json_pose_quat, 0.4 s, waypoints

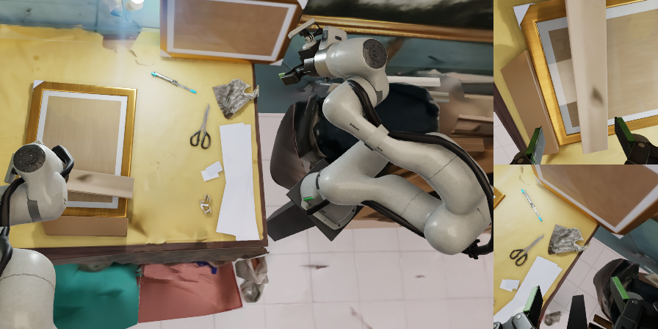R 347 -532 380, 46 0 -89, -1 -100 -1, 88. L 571 162 164, 4 -4 -100, 65 -76 5, 87. Camera 140 137 1513, 7 -30 -95, -69 -70 17
{"right": {"position": [0.347, -0.532, 0.380], "rotation": [0.004, -0.972, 0.007, -0.236], "gripper": 0.088}, "left": {"position": [0.571, 0.162, 0.164], "rotation": [0.023, 0.937, 0.348, 0.011], "gripper": 0.087}}

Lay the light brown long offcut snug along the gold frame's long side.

{"left": {"position": [0.615, 0.149, 0.173], "rotation": [0.003, 0.939, 0.343, 0.000], "gripper": 0.088}}
